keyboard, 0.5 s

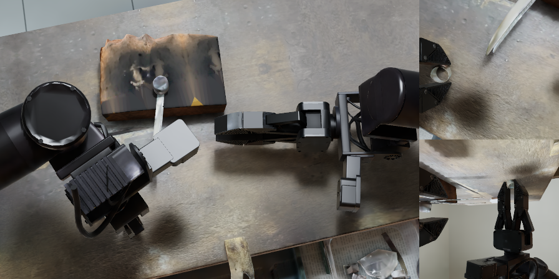R 20 891 272, -100 7 1, -7 -100 4, 28. L -134 956 148, -5 100 -4, 61 0 -79, 26. Camera 971, 0 96 28, 100 0 0

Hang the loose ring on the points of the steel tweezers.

L> d6 r22 w3 i5 q2 l3 x11
